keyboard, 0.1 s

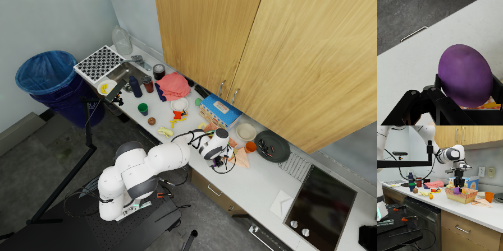R 182 1148 324, -1 99 -16, -39 14 91, 62. Camera 1277, 1 89 46, 100 -1 0

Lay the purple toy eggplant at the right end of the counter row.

> a1 f13 s1 k1 q4 x40
